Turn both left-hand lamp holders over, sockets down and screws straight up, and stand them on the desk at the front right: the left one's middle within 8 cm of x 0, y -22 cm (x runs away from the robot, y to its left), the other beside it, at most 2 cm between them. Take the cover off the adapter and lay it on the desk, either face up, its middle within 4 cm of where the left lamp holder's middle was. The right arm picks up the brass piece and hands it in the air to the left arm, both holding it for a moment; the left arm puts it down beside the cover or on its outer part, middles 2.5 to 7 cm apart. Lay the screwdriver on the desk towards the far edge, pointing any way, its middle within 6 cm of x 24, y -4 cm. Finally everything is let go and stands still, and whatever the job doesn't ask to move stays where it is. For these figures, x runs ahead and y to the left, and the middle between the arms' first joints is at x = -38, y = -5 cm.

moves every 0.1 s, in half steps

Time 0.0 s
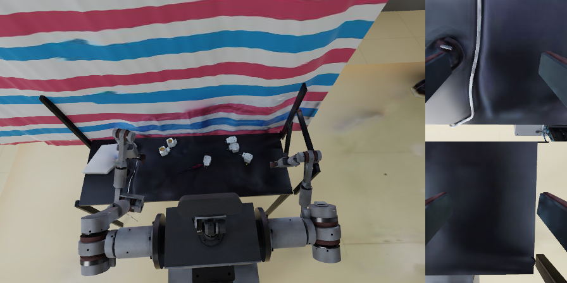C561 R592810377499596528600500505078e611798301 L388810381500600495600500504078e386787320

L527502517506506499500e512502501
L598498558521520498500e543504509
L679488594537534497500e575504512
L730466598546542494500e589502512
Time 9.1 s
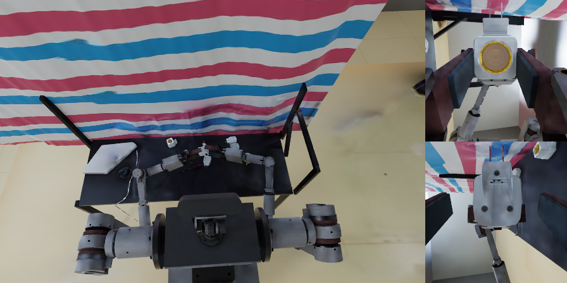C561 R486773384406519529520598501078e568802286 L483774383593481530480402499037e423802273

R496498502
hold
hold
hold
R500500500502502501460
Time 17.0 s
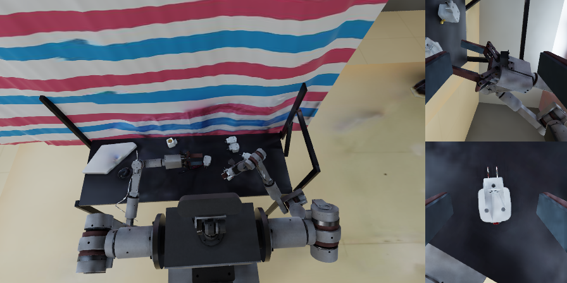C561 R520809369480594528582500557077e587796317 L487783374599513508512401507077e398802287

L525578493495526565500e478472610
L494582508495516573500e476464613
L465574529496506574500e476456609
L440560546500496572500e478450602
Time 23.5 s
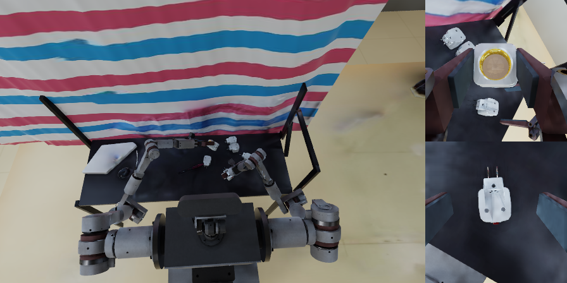C561 R520809369480594528582500557077e587796317 L496771395588541526548430447036e389791316

L515420476514508470490e500514476
L507454487509504484490e500508486
L502486497503502495490e502504494
hold
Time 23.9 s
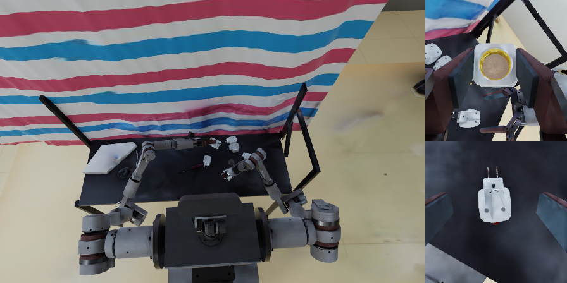C561 R520809369480594528582500557077e587796317 L498762392592530525539429441036e390793313

hold
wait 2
R494500498497504505500e496502495
R479498495486514520500e490506483
R460494491474528540500e483512466
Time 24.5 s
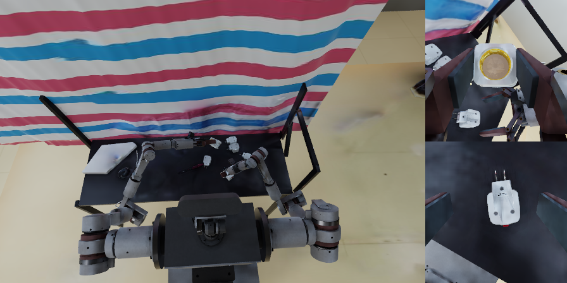C561 R517807369471593524586514549077e586797314 L498761392592530525539429441036e390793313

R447484492465540556500e476518448
R446472496453550565500e471520437
R455460507444560575500e467518429
R476450523438566579500e468516421
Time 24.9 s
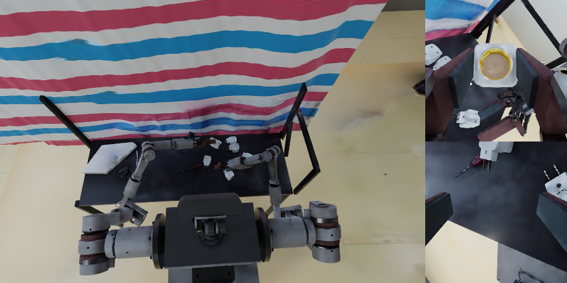C561 R506799370432573512573568498077e580801301 L498761392592530525539429441036e390793313

R506446539434566578500e470512425
R535450550435564577500e471508427
R560462553440560570500e474504430
R572476547448550559500e479502440
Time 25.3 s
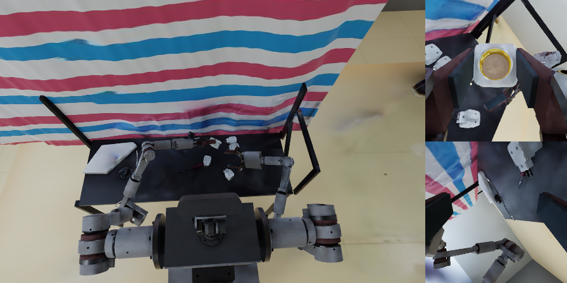C561 R514789380409534525513578439077e574802286 L498761392592530525539429441036e390793313

R566486535461538544500e487500456
R542496520479522526500e493500473
R517502507493508510500e495500489
hold
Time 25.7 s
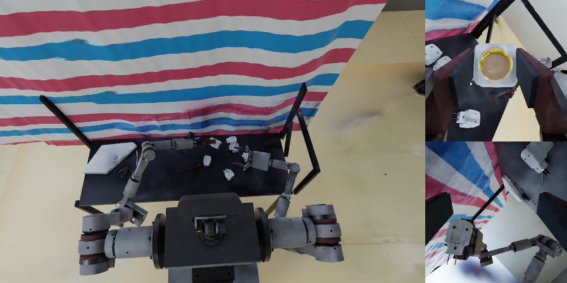C561 R522788384409523534491569429077e572802281 L498761392592530525539429441036e390793313

hold
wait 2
R483486503499500509500e484498501
R445450512494500535500e441488500
R412412523491502565500e396474497
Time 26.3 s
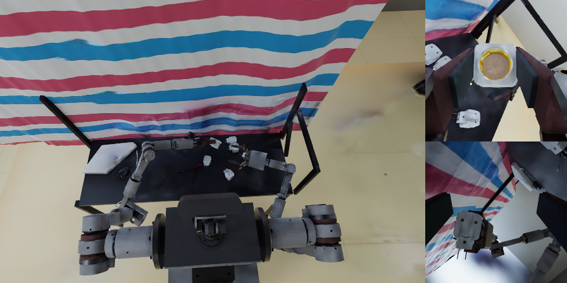C561 R517783385407513534483566427077e567801280 L498761392592530525539429441036e390793313

R404394527486504578500e375462492
R423406526484502570500e390458492
R451438517489502546500e427468495
R481476506496500516500e471486496
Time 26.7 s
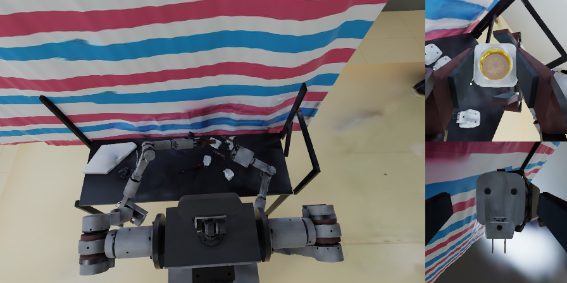C561 R501763391412470537453542422077e545794279 L498761392592530525539429441036e390793313

R496496499
hold
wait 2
R498506499499500502500e498498496
R492514497496500502500e496498492
